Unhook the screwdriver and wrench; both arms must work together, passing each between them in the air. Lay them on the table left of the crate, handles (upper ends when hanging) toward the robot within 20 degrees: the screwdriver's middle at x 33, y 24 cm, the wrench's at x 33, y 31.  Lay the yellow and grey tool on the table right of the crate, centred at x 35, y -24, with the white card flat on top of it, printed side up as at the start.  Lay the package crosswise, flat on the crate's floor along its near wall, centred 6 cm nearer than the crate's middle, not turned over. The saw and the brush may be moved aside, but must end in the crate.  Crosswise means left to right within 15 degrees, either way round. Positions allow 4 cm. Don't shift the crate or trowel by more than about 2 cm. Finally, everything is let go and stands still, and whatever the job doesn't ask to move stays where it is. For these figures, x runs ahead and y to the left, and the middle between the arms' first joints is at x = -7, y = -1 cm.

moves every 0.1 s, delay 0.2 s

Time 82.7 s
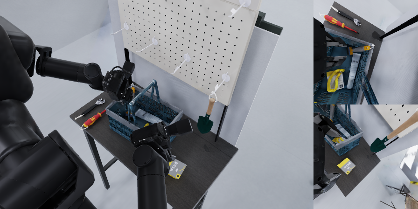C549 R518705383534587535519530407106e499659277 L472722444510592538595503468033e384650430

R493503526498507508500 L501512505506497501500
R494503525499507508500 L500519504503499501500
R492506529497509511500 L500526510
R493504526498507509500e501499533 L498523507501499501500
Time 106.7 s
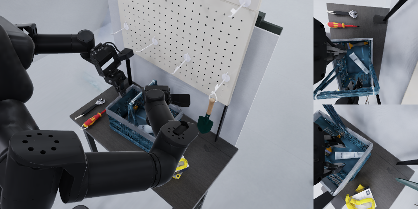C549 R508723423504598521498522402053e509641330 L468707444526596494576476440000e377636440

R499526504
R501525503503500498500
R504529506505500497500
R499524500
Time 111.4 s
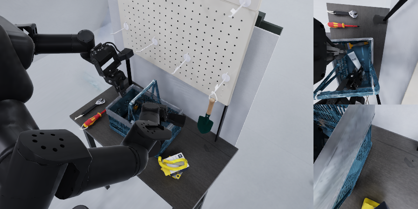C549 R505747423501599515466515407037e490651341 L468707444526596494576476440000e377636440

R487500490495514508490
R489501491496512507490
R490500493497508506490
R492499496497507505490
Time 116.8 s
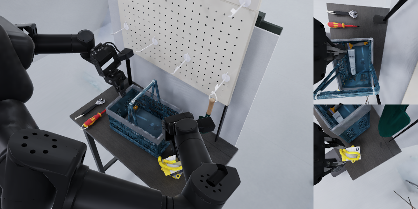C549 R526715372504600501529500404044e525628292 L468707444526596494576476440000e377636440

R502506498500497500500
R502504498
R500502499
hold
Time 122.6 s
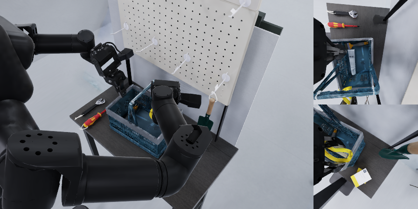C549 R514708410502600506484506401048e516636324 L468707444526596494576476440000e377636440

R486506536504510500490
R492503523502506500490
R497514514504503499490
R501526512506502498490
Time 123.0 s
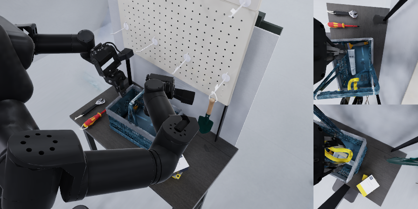C549 R510711420503600509474509404048e510638331 L468707444526596494576476440000e377636440

R496534510505502498490
R498521507503501499490
R498522505504501499490
R501528508506501497490
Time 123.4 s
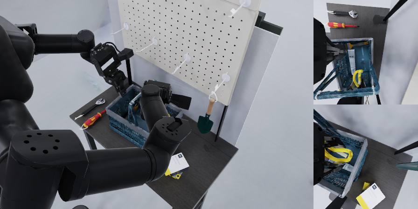C549 R510723424507598517473518406048e505644334 L468707444526596494576476440000e377636440

R498536506505500497490
R499521503503500499490
R501519502503501499490
R503522506505501498490
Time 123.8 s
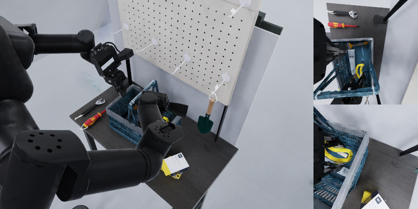C549 R509733426509597522473524407048e501647335 L468707444526596494576476440000e377636440

R500518502
R501515501501500499490
R503514504503500499490
R501515503
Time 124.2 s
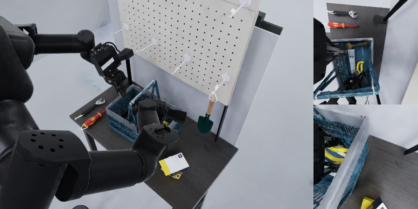C549 R510740427512596527473529408048e497650336 L468707444526596494576476440000e377636440

R502510502501501499490
R501507503
R501507502501500499490
R502506502
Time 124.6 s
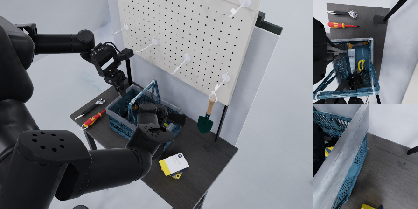C549 R511746428513595529474531409048e493652339 L468707444526596494576476440000e377636440

R501506502502500500490
R501505503
R501506501
R501503503501501499490
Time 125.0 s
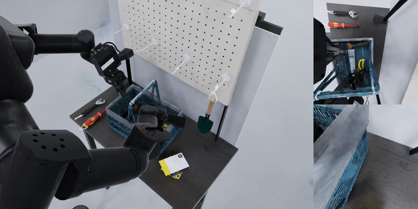C549 R511749428513594530474533409048e491652340 L468707444526596494576476440000e377636440

R501501502
hold
R501498502
R501498502
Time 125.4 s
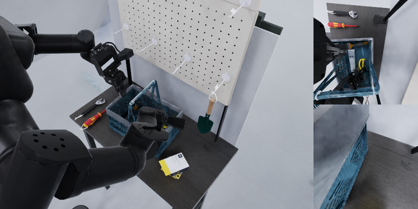C549 R511750428514594530474533409048e489652341 L468707444526596494576476440000e377636440

R500498502
R500498502
R500498501
hold
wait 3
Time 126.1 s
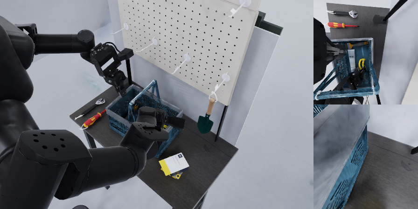C549 R511750428514594531474534410048e489652341 L468707444526596494576476440000e377636440

R501499500500500500514 L500500500500500500540
R500499500500500500510 L500500500500500500540
R499488499500500500508 L500500500500500500540
R497477497 L500500500500500500522
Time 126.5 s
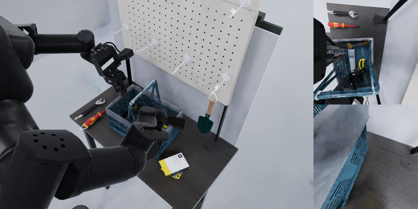C549 R511749429515594531474534410055e491652339 L468707444526596494576476440028e377636440

R497468497499499501500 L500500500500500500510
R495464496498499502500
R496465496
R496467492496499503500
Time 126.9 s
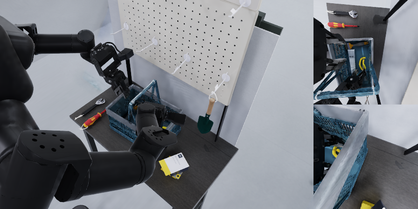C549 R510736426514595528473531409056e499650334 L468707444526596494576476440049e377636440

R496467488492499505500
R499465489491499505500
R498466488492499505500
R499466487493500504500e513489493
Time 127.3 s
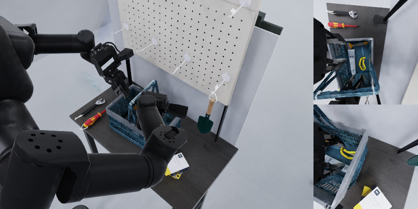C549 R509725421508598518472519406056e506645330 L468707444526596494576476440049e377636440

R500466487493500504500e512489494
R499468489496499503500
R501472492
R501478492
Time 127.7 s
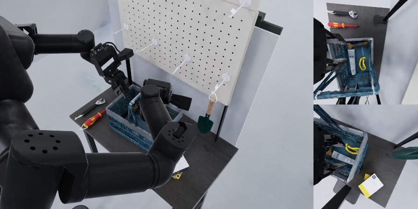C549 R509712416502600508472509404056e511641328 L468707444526596494576476440049e377636440

R500483494
R500486495
R500489496e508487499
R500491496e507487500
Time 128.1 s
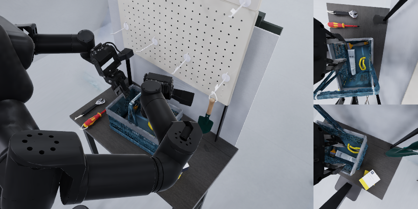C549 R509704413502600509472509404056e515637325 L468707444526596494576476440049e377636440

R502492497
R500494497
R499494496
R499494496
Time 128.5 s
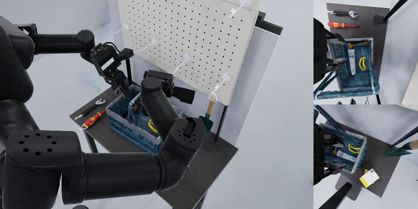C549 R509700412502600509472509404056e517634324 L468707444526596494576476440049e377636440

R500495497
R500498499
Re501495502
Re501496502
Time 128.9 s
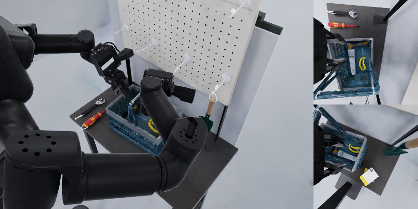C549 R510699411502600509472509404056e518633324 L468707444526596494576476440049e377636440

hold
hold
hold
hold
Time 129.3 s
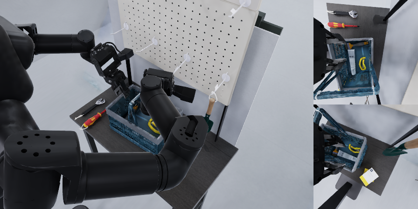C549 R509699411502600509472509404056e518632324 L468707444526596494576476440049e377636440

hold
hold
hold
hold
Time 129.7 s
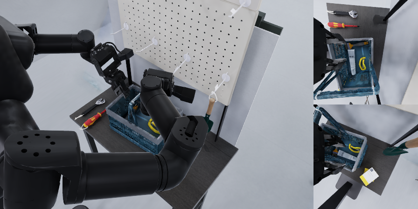C549 R509699411502600508472509404056e518632324 L468707444526596494576476440049e377636440

hold
hold
hold
hold
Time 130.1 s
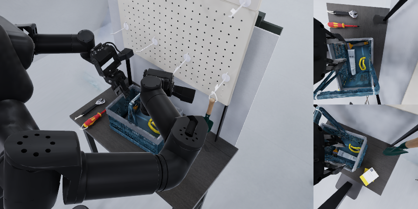C549 R509699411502600509472509404056e518632324 L468707444526596494576476440049e377636440

hold
hold
hold
hold
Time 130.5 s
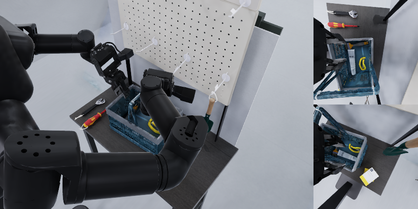C549 R509699411502600509472509404056e518632324 L468707444526596494576476440049e377636440

done
